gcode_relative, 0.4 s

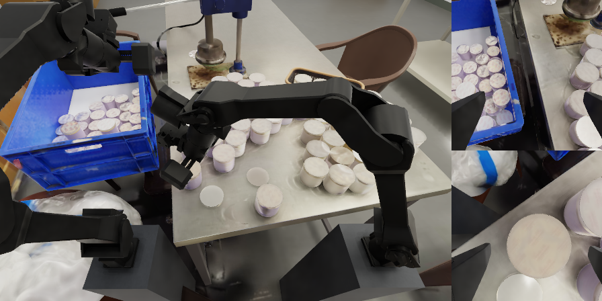R 196 153 87, 17 32 -93, 89 -45 0, 86. L 353 301 270, 75 1 -67, 1 -100 -1, 86. Camera -139 55 552, 63 0 -77, 0 -100 -1

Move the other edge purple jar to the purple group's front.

T1 G91 G1 X-11.7 Y-34.6 Z11.6 A-0.1 B0.0 C0.5 S86.0
